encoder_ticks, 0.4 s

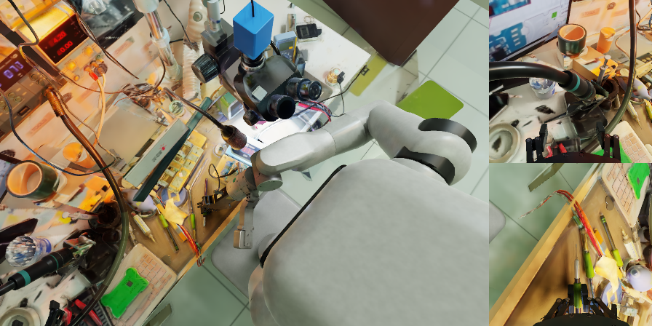R joints 18 32 -62 -121 -48 18 52, 275 62 23, 29 62 -73, 59 48 64, 10. L joints 25 42 -57 -118 -14 59 -70, 359 439 209, 74 -30 -60, -36 -93 2, 70. Camera 141 53 824, 17 -20 -96, -76 -65 0
2249,2417,1342,670,1502,2249,2639,10,2338,2526,1395,706,1893,2715,1254,70

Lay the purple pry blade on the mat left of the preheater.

2246,2418,1341,673,1501,2247,2636,23,2338,2526,1395,706,1893,2715,1254,70
